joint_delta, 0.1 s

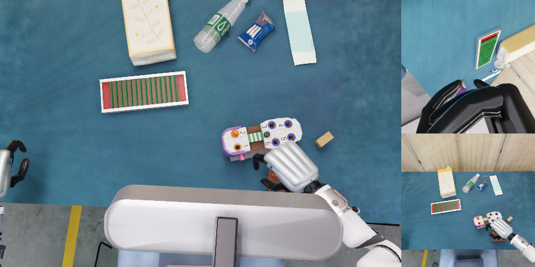R joints 26 -57 13 -124 -81 45 -17, 293 -134 191, -28 66 -70, 84 52 14, 23, tips -22 103 112, -42 122 137, -43 79 92, -54 79 74, -68 84 61. L joints -11 -69 8 -91 79 95 7, 320 420 187, 42 -61 -67, 88 9 47, 15, tips 28 98 114, 53 114 133, 49 78 87, 63 78 74, 72 83 55. Camera 209 1 1117, 19 1 -98, 3 -100 0

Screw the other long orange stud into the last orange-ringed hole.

R484472488503548508391507t500500500i500500500 L500500500500500500500503i500499500r500500500
